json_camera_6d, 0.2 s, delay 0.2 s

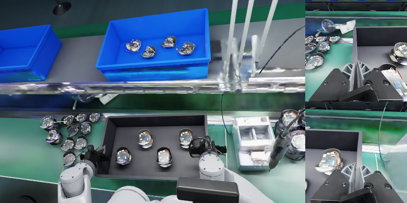R 235 168 897, 18 -31 93, 97 -8 -21, 5. L -235 224 988, 20 -33 92, 97 -5 -23, 5. Camera 987, -22 -51 -83
{"right": {"position": [0.235, 0.168, 0.897], "rotation": [-0.140, -0.948, -0.287, 0.974, -0.079, -0.214], "gripper": 0.005}, "left": {"position": [-0.235, 0.224, 0.988], "rotation": [-0.119, -0.943, -0.309, 0.972, -0.047, -0.232], "gripper": 0.005}}

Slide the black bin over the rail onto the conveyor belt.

{"right": {"position": [0.232, 0.153, 0.901], "rotation": [-0.131, -0.951, -0.281, 0.976, -0.074, -0.205], "gripper": 0.000}, "left": {"position": [-0.237, 0.207, 0.992], "rotation": [-0.114, -0.942, -0.316, 0.972, -0.040, -0.232], "gripper": 0.000}}
